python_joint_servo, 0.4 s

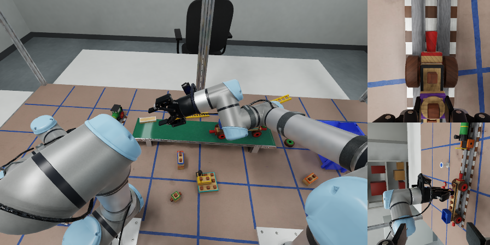R joints 114 -82 108 -151 -31 41, 383 190 374, -8 90 -43, 1 -43 -90, 73. L joints -34 -80 -137 -52 89 63, 303 570 88, -1 -1 -100, -13 -99 1, 31. Camera -110 57 897, 67 3 -74, 6 -100 1
right.servo_j([1.988, -1.439, 1.878, -2.632, -0.544, 0.708])
right.gripper.move(0.073)
left.servo_j([-0.599, -1.390, -2.396, -0.914, 1.556, 1.092])
left.gripper.move(0.031)

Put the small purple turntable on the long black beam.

right.gripper.move(0.072)
left.servo_j([-0.598, -1.403, -2.402, -0.897, 1.555, 1.093])
left.gripper.move(0.000)
